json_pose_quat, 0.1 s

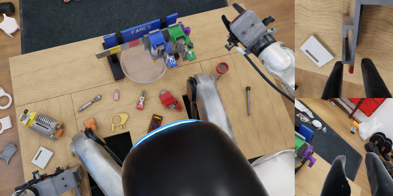R 331 -271 466, 96 6 -29, 21 -81 54, 24. L 150 354 218, 22 -2 -98, -97 5 -22, 25. Camera 118 34 942, 21 -9 -97, -38 -92 0
{"right": {"position": [0.331, -0.271, 0.466], "rotation": [0.158, 0.758, 0.260, 0.576], "gripper": 0.024}, "left": {"position": [0.150, 0.354, 0.218], "rotation": [0.071, -0.683, 0.722, -0.083], "gripper": 0.025}}

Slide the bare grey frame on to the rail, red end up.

{"right": {"position": [0.331, -0.270, 0.466]}, "left": {"position": [0.151, 0.354, 0.212], "rotation": [0.072, -0.682, 0.723, -0.082], "gripper": 0.026}}
